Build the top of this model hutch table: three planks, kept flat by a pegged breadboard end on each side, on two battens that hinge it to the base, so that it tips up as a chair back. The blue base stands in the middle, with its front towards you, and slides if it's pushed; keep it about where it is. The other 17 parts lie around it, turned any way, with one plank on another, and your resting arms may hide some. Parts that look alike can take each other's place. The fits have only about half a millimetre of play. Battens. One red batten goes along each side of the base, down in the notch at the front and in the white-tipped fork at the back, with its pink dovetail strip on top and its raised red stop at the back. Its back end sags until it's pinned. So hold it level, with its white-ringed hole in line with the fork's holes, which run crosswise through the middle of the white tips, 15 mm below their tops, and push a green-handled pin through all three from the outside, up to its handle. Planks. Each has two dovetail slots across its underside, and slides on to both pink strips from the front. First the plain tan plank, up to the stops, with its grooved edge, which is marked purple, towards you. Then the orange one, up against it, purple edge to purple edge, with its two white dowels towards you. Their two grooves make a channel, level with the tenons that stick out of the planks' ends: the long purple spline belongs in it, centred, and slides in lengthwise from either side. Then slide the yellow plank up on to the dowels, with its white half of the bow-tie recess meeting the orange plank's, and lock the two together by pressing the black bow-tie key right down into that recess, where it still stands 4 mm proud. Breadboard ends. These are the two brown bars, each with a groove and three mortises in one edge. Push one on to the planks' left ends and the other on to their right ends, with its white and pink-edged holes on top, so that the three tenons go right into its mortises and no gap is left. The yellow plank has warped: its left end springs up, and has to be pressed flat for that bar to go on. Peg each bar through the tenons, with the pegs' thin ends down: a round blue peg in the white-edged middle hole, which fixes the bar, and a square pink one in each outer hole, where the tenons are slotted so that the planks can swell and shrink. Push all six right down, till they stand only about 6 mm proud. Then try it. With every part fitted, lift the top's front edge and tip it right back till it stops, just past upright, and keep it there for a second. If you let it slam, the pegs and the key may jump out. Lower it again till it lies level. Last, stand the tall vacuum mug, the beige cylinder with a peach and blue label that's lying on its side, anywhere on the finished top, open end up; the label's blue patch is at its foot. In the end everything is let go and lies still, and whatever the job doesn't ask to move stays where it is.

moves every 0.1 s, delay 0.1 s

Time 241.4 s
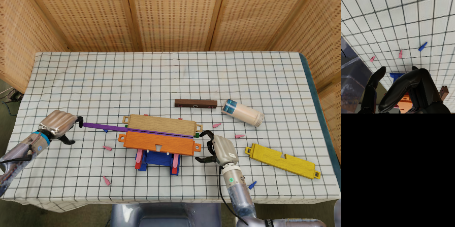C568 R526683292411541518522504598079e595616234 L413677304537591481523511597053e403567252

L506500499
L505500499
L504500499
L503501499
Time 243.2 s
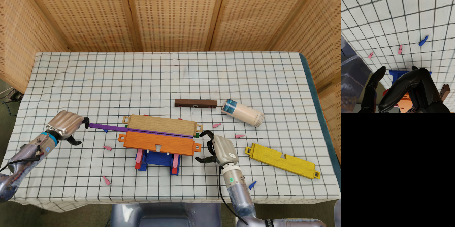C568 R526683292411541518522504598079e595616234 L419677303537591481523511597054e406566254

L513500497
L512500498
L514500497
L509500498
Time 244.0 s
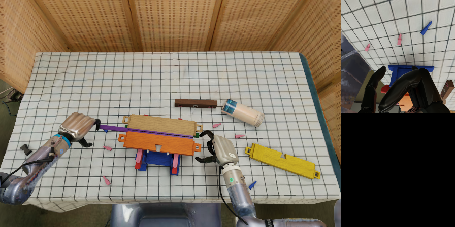C568 R526683292411541518522504598079e595616234 L429677302538590480524512596054e410566257

L505500500
L503499500
hold
L497499501
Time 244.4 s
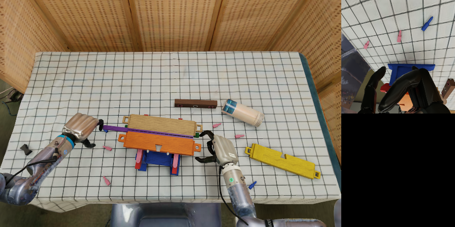C568 R526683292411541518522504598079e595616234 L431677301538590479524512596054e412566257

L497499502
L497499502
L497499501
L498500501
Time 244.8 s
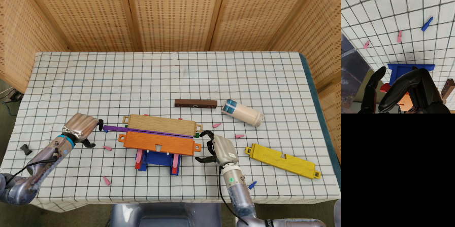C568 R526683292411541518522504598079e595616234 L431677301538590480524512596054e412566257

hold
hold
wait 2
L504500499
L510500498
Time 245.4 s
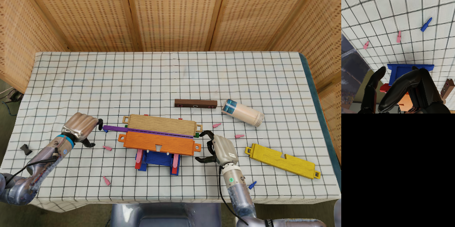C568 R526683292411541518522504598079e595616234 L431677302538591480523511597054e412566257

L519500497
L523500497
L526499497
L526499496
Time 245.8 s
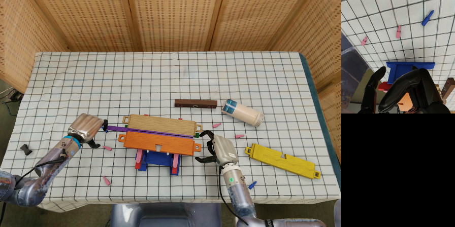C568 R526683292411541518522504598079e595616234 L437677301537591481523511597054e416566259

L525500496
L524500496
L521500496
L519500497
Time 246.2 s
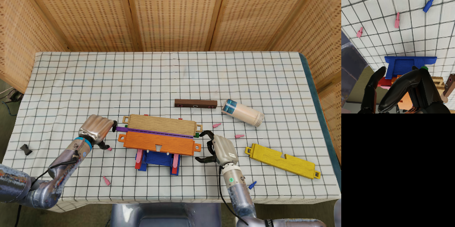C568 R526683292411541518522504598079e595616234 L445677300537591481523511597054e422567261

L512500498
L511500498
L510500498
L510499498
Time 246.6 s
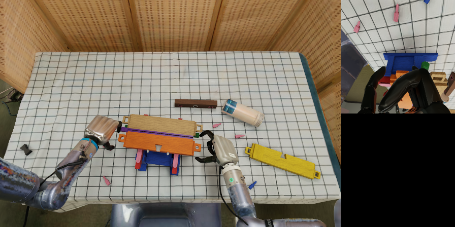C568 R526683292411541518522504598079e595616234 L450677299537591481523511597054e425568262

L509499498
L509500498
L509500498
L508500498
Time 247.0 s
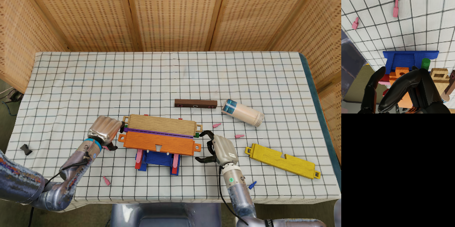C568 R526683292411541518522504598079e595616234 L452677299537591480523511597054e427568263

L508500499
L507500498
L505500499
L504500499
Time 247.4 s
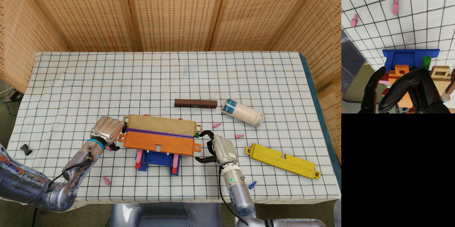C568 R526683292411541518522504598079e595616234 L453677299538591480523511597054e429568263

L503499499
L503499499
L503499500
L502499500
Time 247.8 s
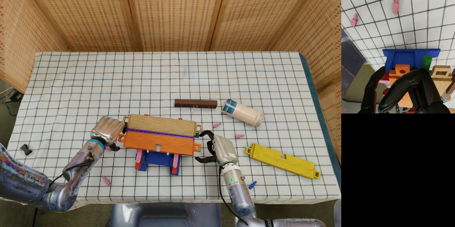C568 R526683292411541518522504598079e595616234 L454677298538591480523511597054e429568263

hold
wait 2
R508500498 L496499501
R514499497 L492498501
R515500497 L491498501
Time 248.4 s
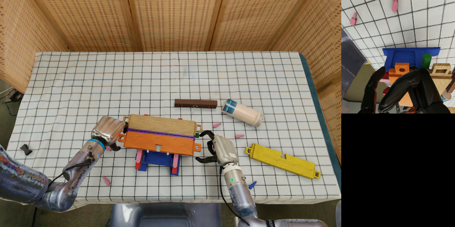C568 R527681292410539517520503598079e596614233 L453676299538590480524511596054e428566262

R521500496498502498500 L494488501
R525496495498502498500 L498477500
R521499497498502497500 L499482502
R513505497498502497500 L498493501
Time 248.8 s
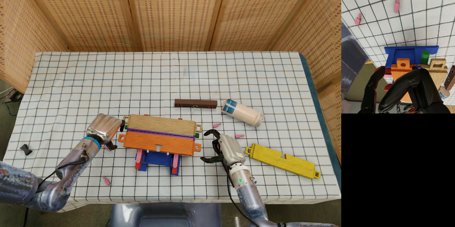C568 R531678292410539517520503598079e599610231 L453671299538590480524511596054e427562261

R509507497498502498500 L498500499
R510507498498502498500 L498500500
R510507498498502498500
R510507498498503498500
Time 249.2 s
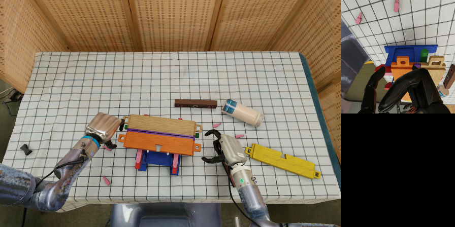C568 R531678291410540516519503598079e599609231 L452670299538590480524511597054e427560260

R508505499
R504503499
R502502499
R502501500
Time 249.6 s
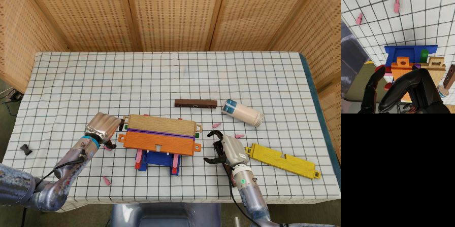C568 R533679291411541518521504598079e600609231 L452670299538590480523511597054e427560260

hold
hold
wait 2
R509498499500500499495 L493495498
R518496498499500498495 L486489496500499499500
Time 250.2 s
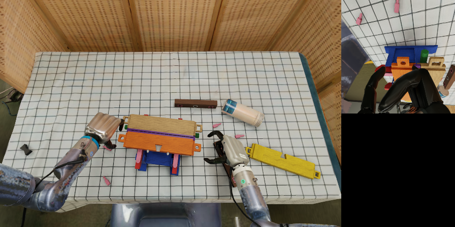C568 R535679291411542518522504597079e600607230 L452669299538590480524511596054e425560259

R527500496498499496500 L474490493501498498500
R530504495498499494500 L466494491502499498500
R534507496498500493500 L461496490502498499500
R533507496497500494500 L462496491502498499500
